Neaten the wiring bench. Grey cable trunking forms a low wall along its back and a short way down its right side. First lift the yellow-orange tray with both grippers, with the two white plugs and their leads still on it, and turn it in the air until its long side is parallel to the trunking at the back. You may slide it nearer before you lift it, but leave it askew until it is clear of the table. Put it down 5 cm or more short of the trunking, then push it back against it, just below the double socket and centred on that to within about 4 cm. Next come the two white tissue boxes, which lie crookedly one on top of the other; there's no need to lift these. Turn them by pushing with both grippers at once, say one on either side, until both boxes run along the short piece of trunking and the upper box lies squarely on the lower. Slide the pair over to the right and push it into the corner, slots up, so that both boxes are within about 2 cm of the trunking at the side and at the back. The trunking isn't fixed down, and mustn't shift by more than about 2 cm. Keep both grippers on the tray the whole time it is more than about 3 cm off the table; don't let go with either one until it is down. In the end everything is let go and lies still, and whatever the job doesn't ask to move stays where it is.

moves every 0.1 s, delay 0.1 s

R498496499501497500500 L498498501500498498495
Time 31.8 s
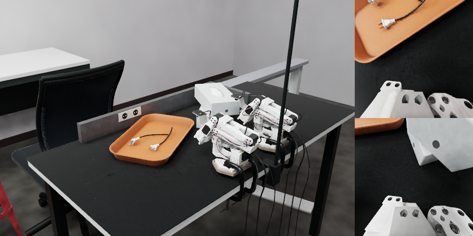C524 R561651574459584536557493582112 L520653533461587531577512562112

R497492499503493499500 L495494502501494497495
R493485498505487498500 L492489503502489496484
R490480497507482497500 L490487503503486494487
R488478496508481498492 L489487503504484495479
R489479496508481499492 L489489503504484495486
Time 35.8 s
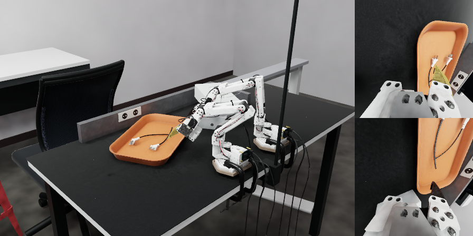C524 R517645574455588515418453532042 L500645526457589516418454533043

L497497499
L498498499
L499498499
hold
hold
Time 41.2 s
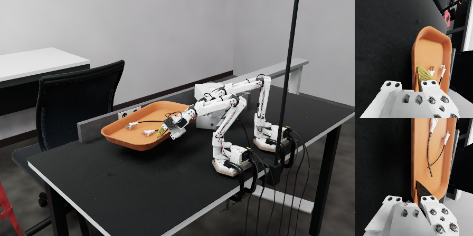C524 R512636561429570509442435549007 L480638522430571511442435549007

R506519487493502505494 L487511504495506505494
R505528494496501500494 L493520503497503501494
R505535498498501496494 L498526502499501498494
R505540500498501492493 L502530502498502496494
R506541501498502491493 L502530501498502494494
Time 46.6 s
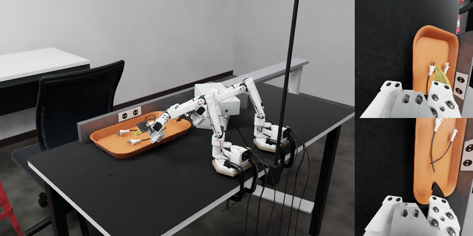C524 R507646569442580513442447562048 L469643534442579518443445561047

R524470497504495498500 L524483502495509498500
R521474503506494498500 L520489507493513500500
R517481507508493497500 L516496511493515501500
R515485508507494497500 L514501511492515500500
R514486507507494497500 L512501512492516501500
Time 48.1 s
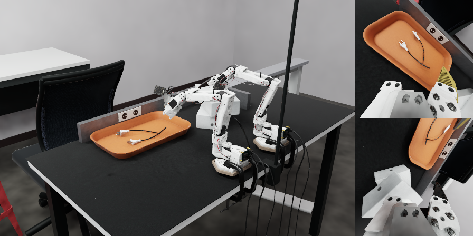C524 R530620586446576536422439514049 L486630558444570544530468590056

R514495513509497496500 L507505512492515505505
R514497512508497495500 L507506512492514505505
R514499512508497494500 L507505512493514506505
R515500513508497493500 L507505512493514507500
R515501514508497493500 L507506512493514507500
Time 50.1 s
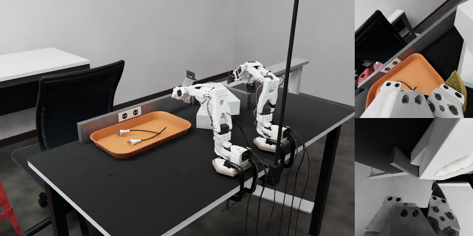C524 R566620623483565574405509470045 L500628593459550576586550514073

R515504517505495487500 L502508513494510511500
R511504515503496489500 L501508510494508509500
R508503512503496492500 L500509507495506508500
R503502506502498496500 L499509502496503503500
R502502505501498496500 L499509502496502502500
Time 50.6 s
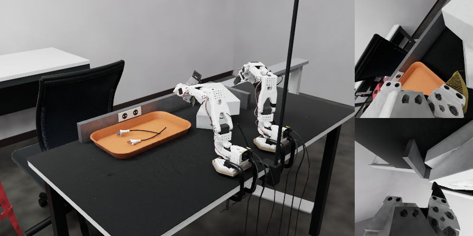C524 R572621630490563577409525467045 L501628599461545580578563503073

R503502507501497495500 L499509503496503504500
R503502506501498496500 L499511502495503503500
R502502505501498496500 L498510501495502502500
R501502506501497496500 L498509501495502502500
R502502506501498496500 L499510501495502503500
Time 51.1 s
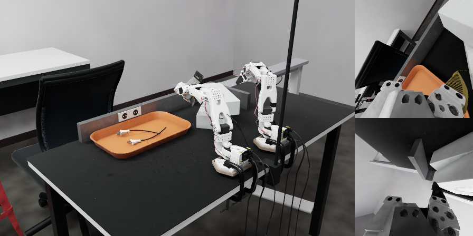C524 R574621632492563578412533465045 L502628602462543582573568498073

R502502505501498496500 L498509501496502503500
R500502503501498498500 L498510500496501501500
R497501501 L498510498496500499500
R497502500 L498511497496499499500
R497502500 L497510497496499499500
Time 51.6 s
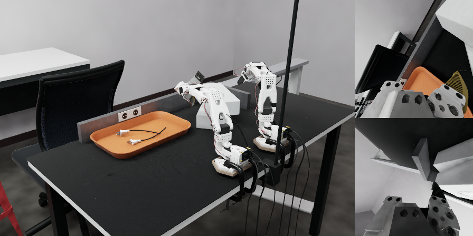C524 R576621634494561579414536465045 L502627603462542583570571496073

R496502500 L497511496495499499500
R496502499 L497511496495499499500
R497502499 L498507497497499499500
L498505498
L498504499
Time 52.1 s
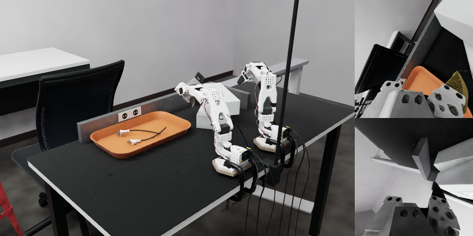C524 R576621634493561579414537465045 L502629603463544582571571494073

L499502499
hold
hold
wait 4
R500510500 L500503500
R500519501 L500506500
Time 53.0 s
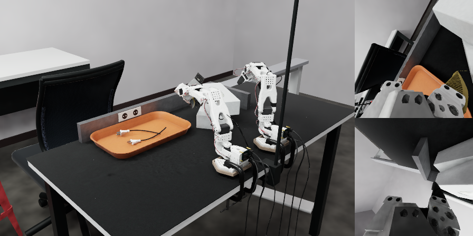C524 R576624634493560579414537465045 L503631602463546581571570493073

R500529499 L500509500
R500533499 L499510501
R500533499 L499510501
R500532499497500500500 L500511500
R500535499 L500511500499500501500
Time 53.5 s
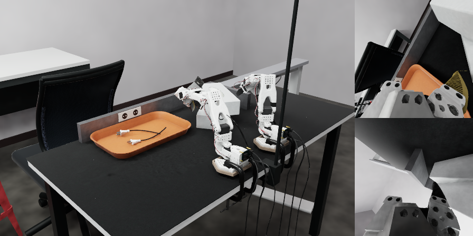C524 R576638635493560580414537465045 L503634603463545581571570493073

R501531499 L499510500
R492521503499498501500 L506510500500502500507
R484516508500496502500 L513512500500503500507
R478507512501495502506 L515509497499504500506
R477497516503495502506 L516499496499504501500
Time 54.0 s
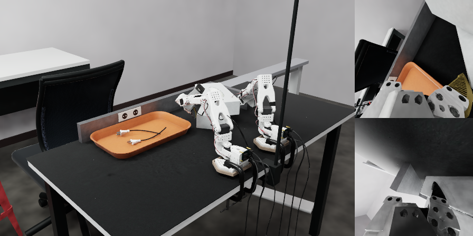C524 R571650637489562578416536460047 L504640601464547581571570490080

R476495517503495503507 L518500494497505501500
R472495516502495504500 L521502493496507501500
R471495515502494503508 L525504492495508501500
R472495513501495503507 L527503493495509501500
R478496509501496503507 L522503496496507500496
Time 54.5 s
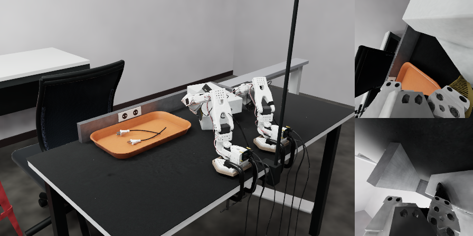C524 R562648646483559579417535457057 L513640597471552580568571479080

R482497504501496502505 L516502499498505500500
R496498498500500501500 L510500500500503500500
R507499494499503501500 L507499501
R517500486495503498500 L506500502
R526500481492504495500 L506500502
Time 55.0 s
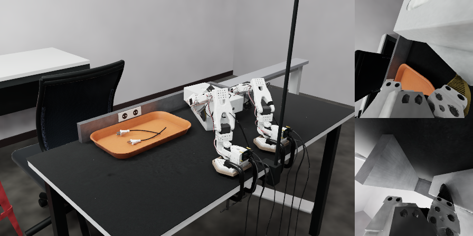C524 R564648643484562577417533456062 L516641596473554580567570476076

R519499487494503496500 L506500502
R516499485491501495500 L504500501
R517500478486499492500 L502500500
R519499477485499492500
R517499478485498493500
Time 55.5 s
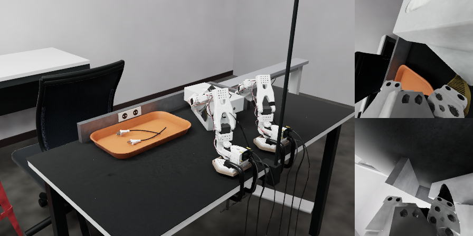C524 R572648634492575565420534450062 L517641596474554580567570475076

R510499487491499496500
R509498489493499497500
R510499485490498496500
R510499486490499496500
R505500491494499498500
